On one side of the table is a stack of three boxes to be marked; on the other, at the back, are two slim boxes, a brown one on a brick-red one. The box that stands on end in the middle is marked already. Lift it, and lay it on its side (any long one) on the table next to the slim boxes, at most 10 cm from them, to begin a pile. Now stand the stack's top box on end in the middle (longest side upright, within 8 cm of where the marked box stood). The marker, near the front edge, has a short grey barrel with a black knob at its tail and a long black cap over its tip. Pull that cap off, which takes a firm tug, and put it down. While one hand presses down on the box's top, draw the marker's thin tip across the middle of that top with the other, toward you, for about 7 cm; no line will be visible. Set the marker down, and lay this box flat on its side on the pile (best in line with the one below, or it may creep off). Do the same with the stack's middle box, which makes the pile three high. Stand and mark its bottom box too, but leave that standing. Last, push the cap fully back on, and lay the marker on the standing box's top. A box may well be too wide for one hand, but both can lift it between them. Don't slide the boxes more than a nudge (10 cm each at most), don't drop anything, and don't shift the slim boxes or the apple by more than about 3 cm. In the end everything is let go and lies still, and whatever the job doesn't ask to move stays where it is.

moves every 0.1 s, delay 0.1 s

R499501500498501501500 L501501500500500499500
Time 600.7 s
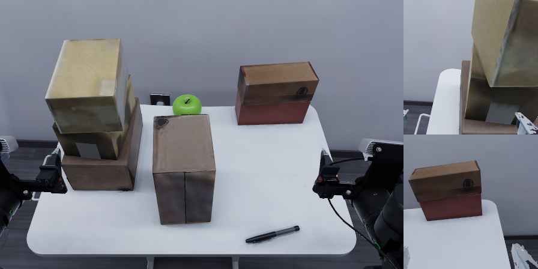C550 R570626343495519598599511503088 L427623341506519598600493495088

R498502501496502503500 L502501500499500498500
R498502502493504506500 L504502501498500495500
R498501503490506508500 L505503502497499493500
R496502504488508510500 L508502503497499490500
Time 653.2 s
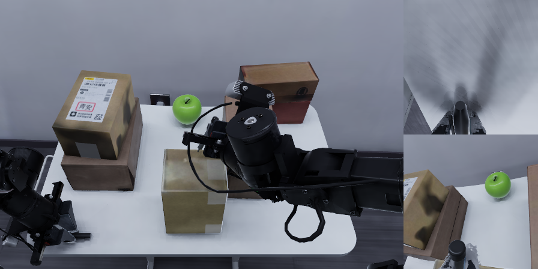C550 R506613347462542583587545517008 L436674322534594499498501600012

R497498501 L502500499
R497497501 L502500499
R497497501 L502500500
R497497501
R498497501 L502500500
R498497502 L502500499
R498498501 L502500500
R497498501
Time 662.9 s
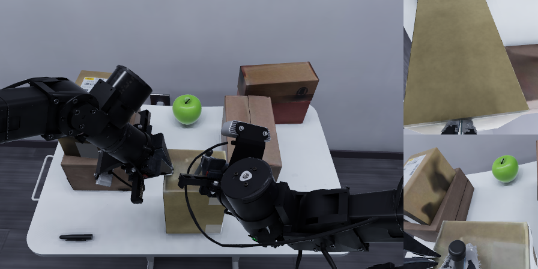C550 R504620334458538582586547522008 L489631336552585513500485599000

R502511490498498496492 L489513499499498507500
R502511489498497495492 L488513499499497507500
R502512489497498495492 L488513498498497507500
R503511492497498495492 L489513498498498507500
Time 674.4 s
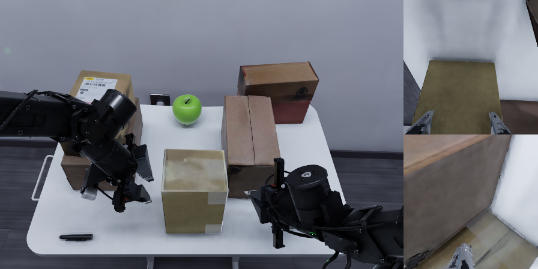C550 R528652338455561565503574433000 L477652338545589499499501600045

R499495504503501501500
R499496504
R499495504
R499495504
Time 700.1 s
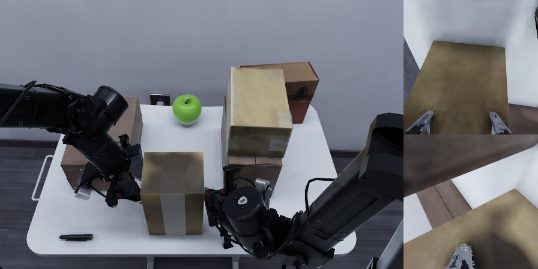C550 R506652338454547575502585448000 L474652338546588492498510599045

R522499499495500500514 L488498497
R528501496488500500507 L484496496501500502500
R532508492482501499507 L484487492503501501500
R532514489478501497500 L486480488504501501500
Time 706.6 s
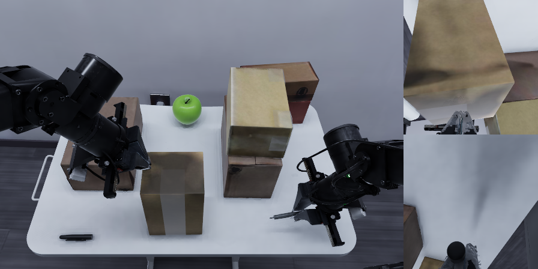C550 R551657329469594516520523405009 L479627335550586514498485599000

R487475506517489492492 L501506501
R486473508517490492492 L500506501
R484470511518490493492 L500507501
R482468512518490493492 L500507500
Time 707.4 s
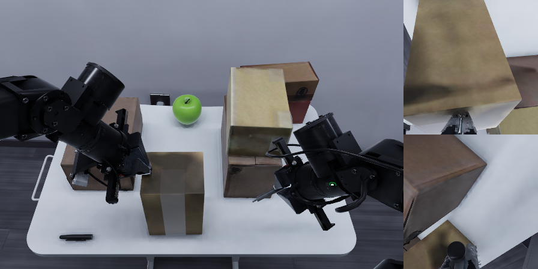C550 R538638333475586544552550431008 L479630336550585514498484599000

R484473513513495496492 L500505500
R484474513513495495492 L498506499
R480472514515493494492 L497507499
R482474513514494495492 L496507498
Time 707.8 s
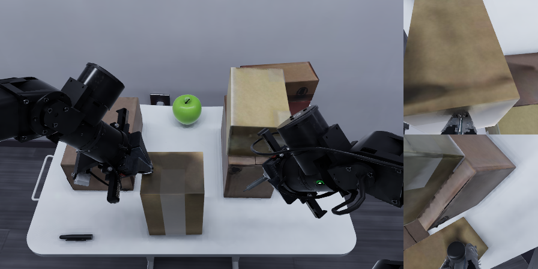C550 R531630336476581553560556443009 L480630336551584515498484599000

R481474514515494495492 L495508498499499503500
R477472515517493494492 L494509498499499504500
R481476513514495496492 L495509497498499503500
R480476514515494496492 L494510497498499504500
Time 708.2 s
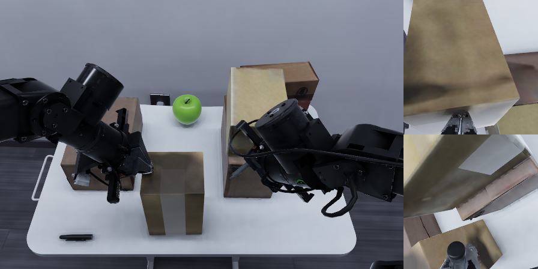C550 R524623339475574563569559458009 L480630336552584515498483599000

R475474514517492494492 L493511497498499504500
R469471516520490494492 L492512497498499505500
R469471516521490494492 L492513496498499505500
R469473515521489494492 L491513496498499506500
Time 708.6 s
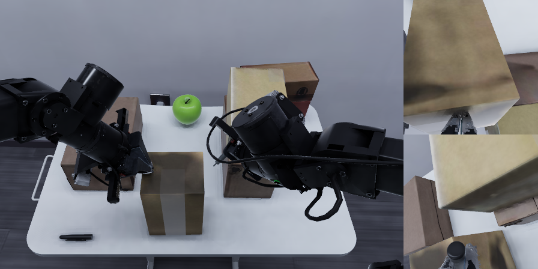C550 R514617342472563572579558480009 L480630336552584515498483599000

R468474514521489494492 L490514496498499506500
R469477513520490494492 L490515496497499507500
R472479511518491494492 L490515496497499507500
R480482509514494497492 L489515496497498507500
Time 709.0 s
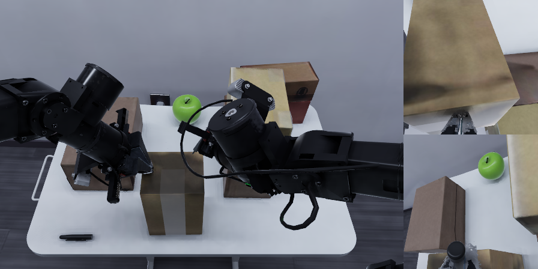C550 R503613345465550579585552505009 L480630336551584515498484599000

R483486508512495498492 L489515496497498507500
R484490507511496498492 L489516496498498507500
R486493505510496498492 L489516496498499507500
R489493504509497499492 L489516496498499507500
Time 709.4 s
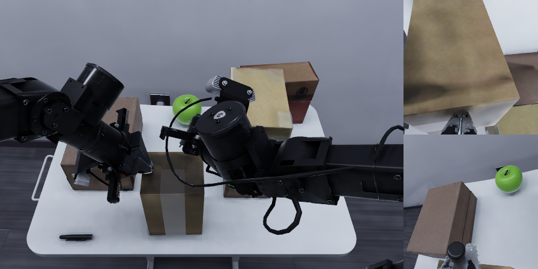C550 R497612347461543581587546517009 L480630336551584515498483599000

R493495504506499501492 L488516496497498507500
R497498503504500502492 L488516496497498507500
R499500502503501502492 L488516495497498507500
R498500502502501502492 L488517495497498507500
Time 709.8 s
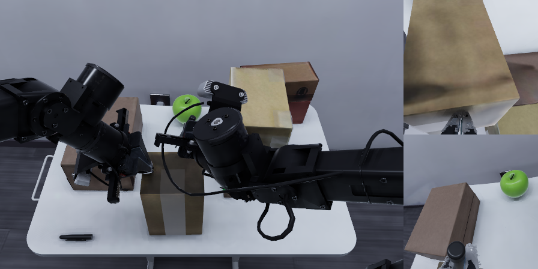C550 R496613347460541582587544521009 L480630336552584515498483599000

R498499503502501502492 L488517495497498508500
R499496503502501503492 L488517495497499508500
R499494502502501503492 L488517495497499508500
R498493502502501503492 L488517495497498507500
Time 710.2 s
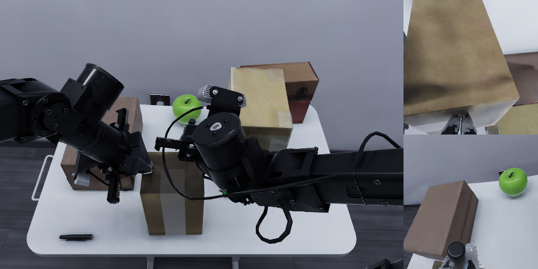C550 R496615347460541582587544521009 L480630336551584515498483599000

R498493502502501503492 L488517495497498507500
R498493502502501503492 L488517496497498508500
R498493502502501503492 L488517495497498508500
R499493502502501503492 L488517495497498508500
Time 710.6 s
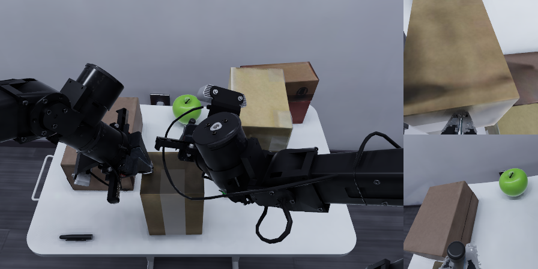C550 R496615347460541582587544521009 L480630336551584516498483599000

R499493502502501503492 L488517496497498507500
R499493501502501502492 L488517495497499507500
R498493502502501503492 L488517495497499507500
R499493502502501503492 L488517495496498507500
R499493502502501503492 L488517495496498507500
R499493502502501502492 L489517494496499507500
R499492502502501502492 L489517494497499507500
R499492502502501503492 L489517494497499507500
R499492502502501503492 L488517495497498507500
R499492502502501503492 L488517495496498508500
R498492502502501503492 L488517495496498508500
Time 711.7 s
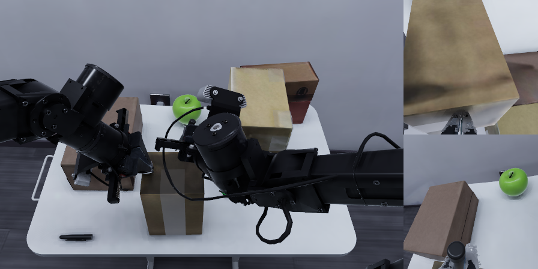C550 R496615347460541582587544521009 L480630336551584516498483599000

R499492502502501503492 L488517495497498507500
R499492502502501503492 L488517495497499507500
R498492502502501503492 L488517495497499507500
R499492502502501503492 L488517495496498508500
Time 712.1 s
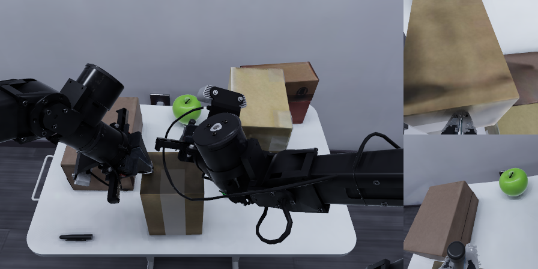C550 R496615347460541582587544521009 L480630336551584516498483599000

R499492502502501503492 L488517495496498508500
R498492502502501503492 L488517495497498507500
R498492502502501503492 L488517495497499507500
R499492502502501503492 L488517495497499507500
R499492502502501503492 L488517495496498507500
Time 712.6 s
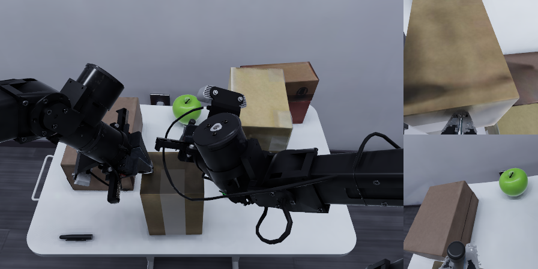C550 R496615347460541582587544521009 L480630336552584516498483599000

R499492502502501503492 L488517495496498507500
R498498502502501503492 L488517494496499507500
R498505502502501503492 L488517494497499508500
R498512502 L488517494497499508500
R498515502501501501492 L488517495497498508500
R498512501500500500492 L488517495497498508500
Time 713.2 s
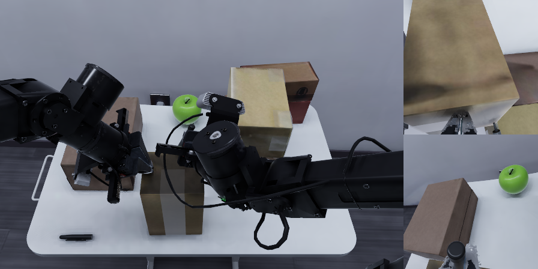C550 R495619347460540583587545521009 L480630336552584516498483599000

R500513499499499499492 L488517495497498508500
R501516497498499497492 L488517495497499508500
R501518496497498496492 L487517495497499507500
R501517496497498495492 L488517495496498507500
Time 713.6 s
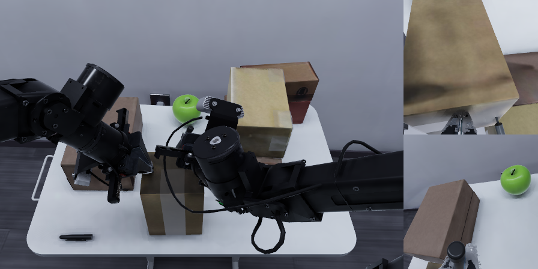C550 R495620348459537583586547521009 L480630336551584516498483598000

R502516496497498495492 L488517495496498507500
R502516490497498495492 L488516494496499507500
R502516484496498494492 L488517494496499507500
R501516477496498494492 L488517494496499507500
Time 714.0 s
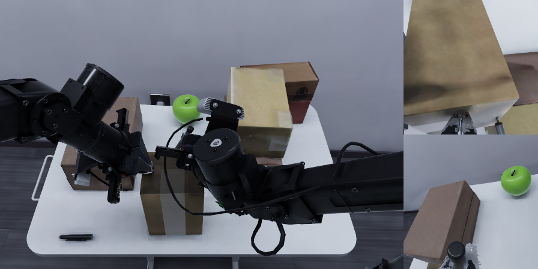C550 R495620346460536584586547521009 L480630336552584516498483599000

R501517473496497494492 L488516494497499508500
R501517472496496494492 L488517494497499508500
R500517473495496494492 L488517495497498508500
R501517480495497494492 L488517495497498508500
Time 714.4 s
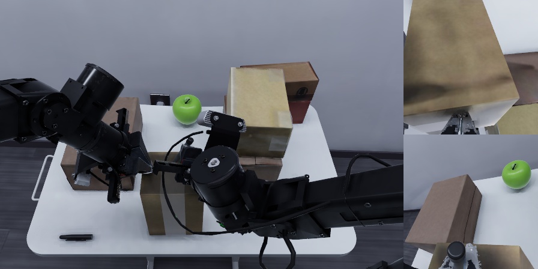C550 R495620339459536584585548521009 L480630336552584515498483599000

R501517482496497494492 L487517495497498508500
R501517482496496494492 L487517495497498508500
R501516482496496494492 L487517495497498508500
R501516484496496494492 L487517495497499508500
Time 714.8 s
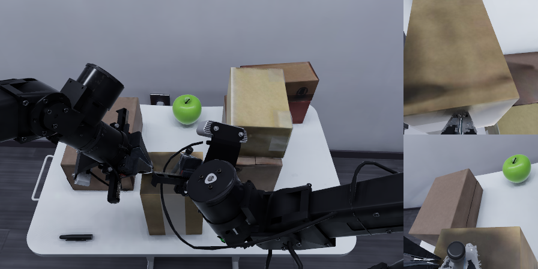C550 R495620334459537583585548521009 L480630336552584515498483599000

R501516485497497494492 L487517495497499508500
R501516486497497494492 L488517495497498508500
R501516486497496494492 L488517495497498508500
R500516486496496494492 L487517495497498508500
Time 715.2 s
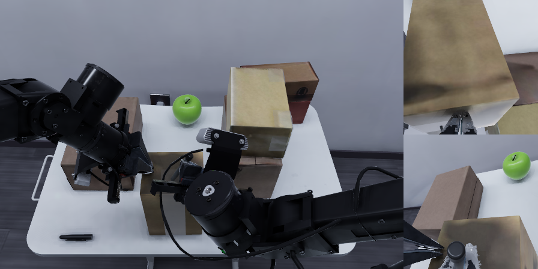C550 R495620331459536584585548521008 L480630336551584516498483599000

R500515489496496494492 L487517495497498507500
R500515491496496494492 L487517495497498508500
R500515493497496494492 L488517495496499508500
R500515493497496494492 L488517495496499508500
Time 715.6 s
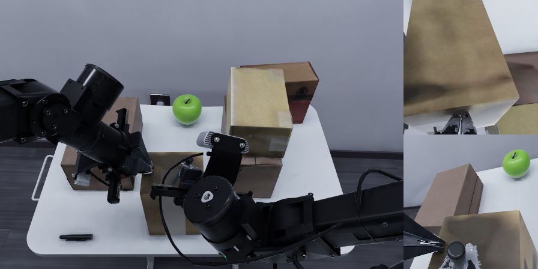C550 R495620330459537584585548521008 L480630336551584515498483599000

R500515493497496494492 L488517495497498507500
R501515493497496494492 L488517495497498507500
R500515493497496494492 L488517495497498507500
R500515493497496494492 L488517495497498508500
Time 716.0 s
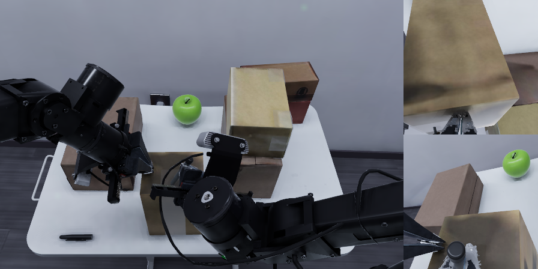C550 R495620330459537584585548521008 L480630336552584516498483599000

R500515493497496494492 L488517495497499508500
R501511495498497495492 L488515496497499507500
R502506497499499496492 L489514496497499506500
R502499498499499497492 L491513496497499505500
R502492499500500498492 L492512495497499505500
R503487499499501499492 L494510496498500504500
R503481500499502501492 L495508496498500503500
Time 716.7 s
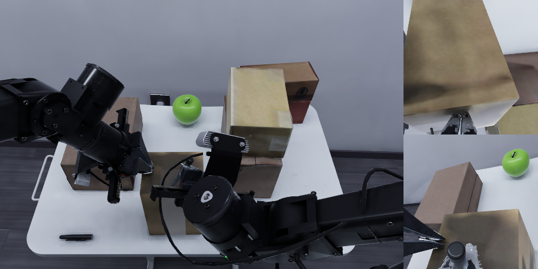C550 R495619329460540582587544521009 L480630336552584515498483599000

R506482497494504507492 L496506497498500502500
R510485494490507511492 L498504497498500501500
R515493492486509512492 L498500497
R517497492484510513492 L497496498
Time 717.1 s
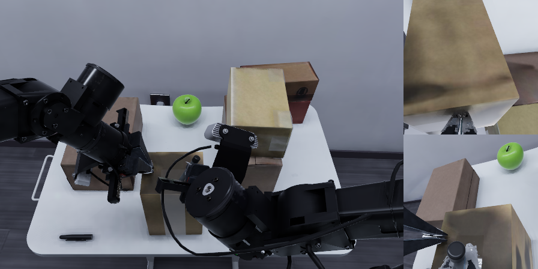C550 R500616326462549578584553508009 L479630336551585515498484599000

R519500493483512513492 L497492498
R520501493483512512492 L499490500
R522504494483513511492 L497490500
R522506496483513511492 L496490500
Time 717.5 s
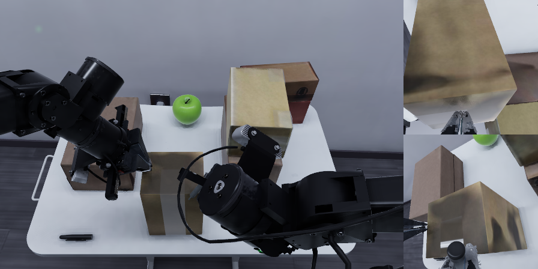C550 R508619323466563570578560484009 L479626336550585514498485599000

R523509497484514510492 L490493499
R523511498484514509492 L486497500499500501500
R525516499483514508492 L483502499498501501514
R525518501483513508492 L483505498498501501505
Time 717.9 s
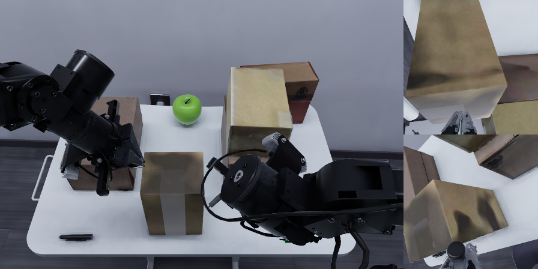C550 R517625322471574560570560461009 L474625336549586514497486599004

R525520502484513508492 L485507497499501500505
R524522503485513509492 L487510497498502500500
R514512503491508506492 L493506498499502500505
R512512505492508506492 L495508498499502500508
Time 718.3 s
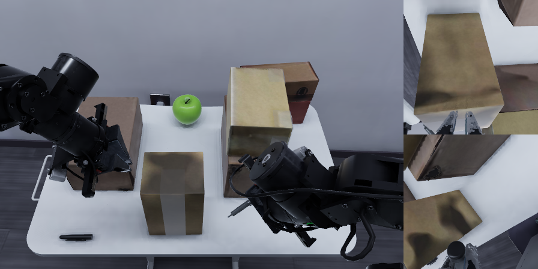C550 R527634322474584547559552439009 L469628336548587513497487599007

R517517508491510508492 L494511498499501500508
R514513507493508506492 L495509498
R512513507493508506492 L496510500499501500508
R515517509491510507492 L495513500499501500507
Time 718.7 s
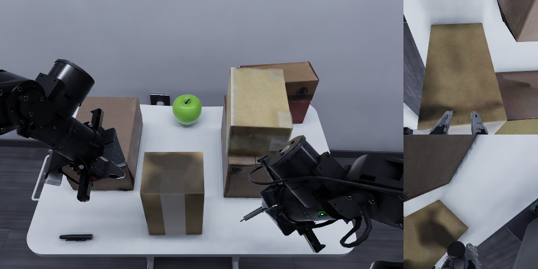C550 R535642323474589537547545424009 L467632335547588511497489599019

R512513508493508505492 L496511500
R511512508493508506492 L497512500500501499508
R515517510491511507492 L497516501499501499507
R519521510488513507492 L495520500499501500511
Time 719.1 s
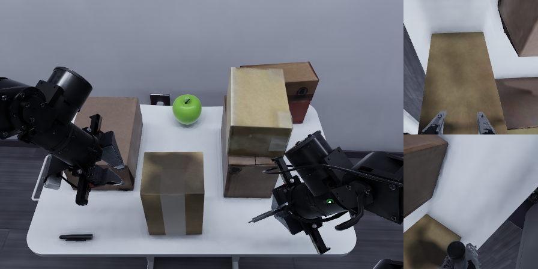C550 R542650324474593525532533411009 L465637335546588510497491600029

R516519510488512508492 L496520500499501500508
R514518511488512508492 L496520501499501500511
R513518510488511507492 L497519502499501500507
R511519510488511507492 L497517502500501500507
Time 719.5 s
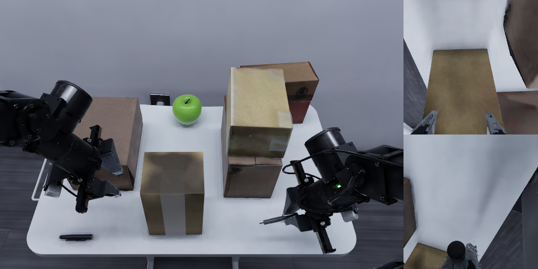C550 R548659325469595509514514402009 L463645336545589508498492600042

R510519512488511507492 L498515502
R508519512490509506492 L498513502
R506517511492507504492 L498510501499501499500
R504512509496504503492 L499507500
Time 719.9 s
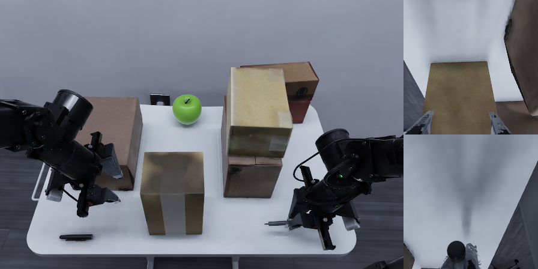C550 R551666327464593498503499400009 L462649336544589508498493600045

R502510508 L500505500
R501510507 L501504500
R500509506 L500504499
R501508506 L500503498
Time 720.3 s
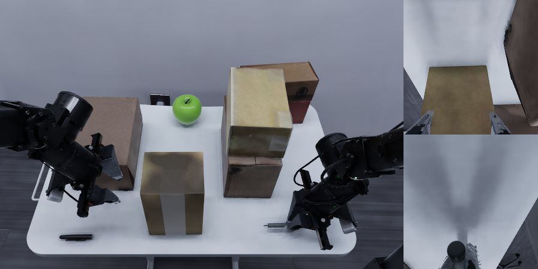C550 R551670327463593496502497400009 L461650337545589507498493600045

R501507506 L500503499
R501507505 L500503499
R501507505 L500503499
R501506505 L501502498
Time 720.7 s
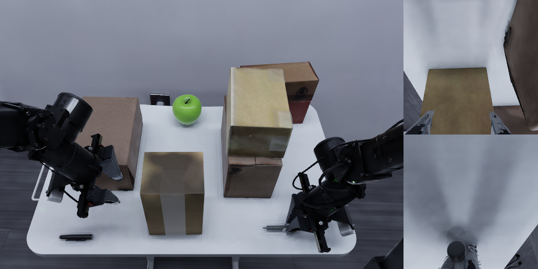C550 R551674327463593497502497400009 L461651337545589507498493600045

R501503506 L501501498
R501500506 L501501498
R501500505 L501501498
R501500505 L500501498
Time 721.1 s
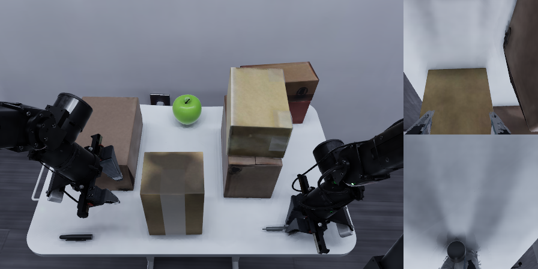C550 R551674328463593497502497400009 L461651337545589507498493600045

R501499505 L500501498
R501499505 L501501498
R501499505 L501501498
R501499505 L501501498
R501499504 L501501498
R501499504 L501501498
R500499504
R500499504
R501499504
R501499504
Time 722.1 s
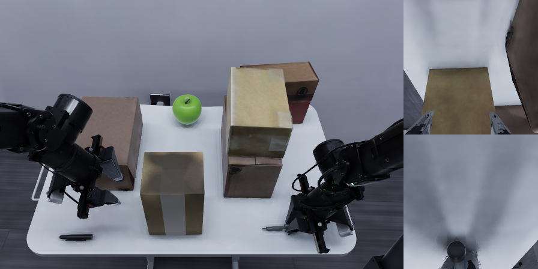C550 R551674328463593497502498400010 L462651337545589507498493600045

R501499504
R501499504
R500499504
R500499504
R501499504
R501499504
R501499504
R501499504
R500499504
R500499504
R501499504
R501499504501501499520
R501499504501501499520
R501500503501501499515
R501500503
R501500503
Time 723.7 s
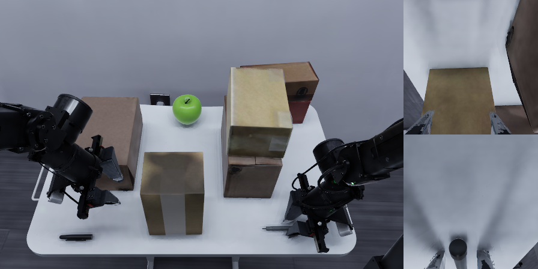C550 R551674328463593497502498400027 L462651337545589507498493600045

R501500503
R502500503
R502493503
R501487503
R500480503503500500500
R499477501505500500500
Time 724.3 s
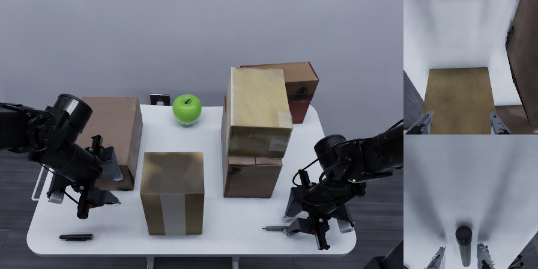C550 R551670329463593500502500400027 L462651337545589507498493600045

R494479503512500500500
R490484504517500501500
R487488508520501501500
R485488512522501501500
